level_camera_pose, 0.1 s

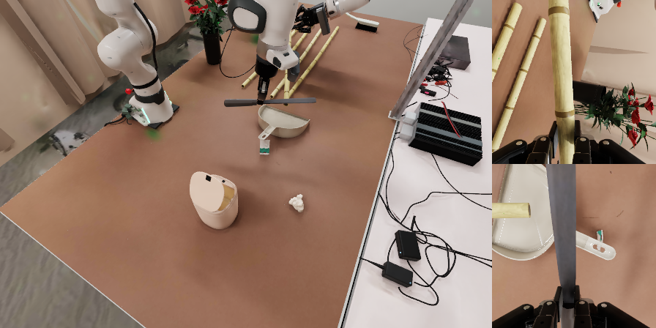R 38 556 714, -13 99 2, -11 1 -99, 17. L 200 534 1242, -89 43 14, -44 -89 -6, 21. Camera 770, -2 79 61, 100 3 0
R510639428487599502489501401017 L550633560411543514456411494021

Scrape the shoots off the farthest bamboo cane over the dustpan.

R507628430484599506492505400000 L550634562415551515448415495000
